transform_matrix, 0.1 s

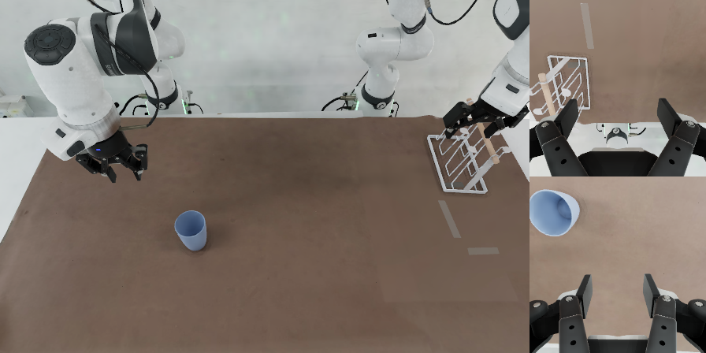R 587 -346 269, -6 -1 -100, 8 -100 0, 53. L 518 427 322, -16 -1 -99, 1 -100 1, 88. Camera 1051 -49 891, -59 2 -80, 2 100 1
right matrix: 0.995 0.083 -0.056 0.587 0.083 -0.997 -0.008 -0.346 -0.057 0.003 -0.998 0.269; gripper: 0.053
left matrix: 0.987 0.010 -0.158 0.518 0.008 -1.000 -0.009 0.427 -0.158 0.008 -0.987 0.322; gripper: 0.088

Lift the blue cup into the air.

right matrix: 0.995 0.084 -0.045 0.598 0.085 -0.996 0.020 -0.313 -0.043 -0.024 -0.999 0.244
